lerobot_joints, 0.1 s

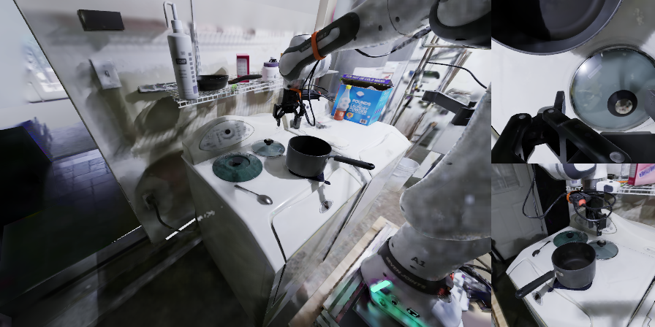R joints -27 10 14 -108 -4 120 14, 592 -148 168, 2 -2 -100, 42 91 -1, 80. Camera 79 477 499, 65 -49 -58, -59 -81 1
{"j1.pos": -26.8, "j2.pos": 10.5, "j3.pos": 13.6, "j4.pos": -108.2, "j5.pos": -4.1, "j6.pos": 119.9, "j7.pos": 14.0, "grip.pos": 91}

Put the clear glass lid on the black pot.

{"j1.pos": -25.1, "j2.pos": 18.7, "j3.pos": 14.3, "j4.pos": -98.2, "j5.pos": -5.4, "j6.pos": 116.0, "j7.pos": 12.9, "grip.pos": 98}
